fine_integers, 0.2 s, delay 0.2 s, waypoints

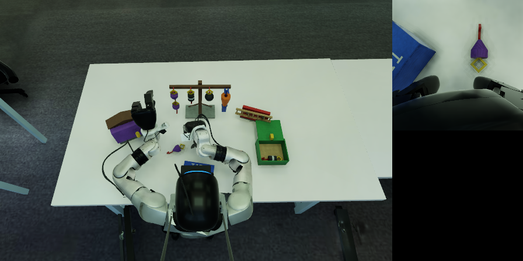R 310 30 87, -32 30 -90, 87 48 -15, 43, tips -30 60 130, -31 111 124, -56 44 53. L 411 170 281, 98 -18 -8, 7 -7 99, 47, tips 27 55 123, 31 114 125, 53 41 49. Camera -126 -10 995, 48 1 -88, 0 -100 -2
31018,3041,8728,-14115,-23011,-1231,4332,-3031,5996,12968,-3112,11088,12433,-5606,4381,5310,41051,16980,28110,13975,10949,10800,4688,2658,5487,12312,3118,11375,12506,5283,4053,4873

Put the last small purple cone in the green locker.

31630,6039,6528,-14211,-23169,-2155,4969,-3022,6042,12963,-3094,11026,12426,-5606,4381,5309,41079,17047,28086,13987,10914,10811,4481,2671,5443,12316,3101,11303,12501,5283,4054,4872
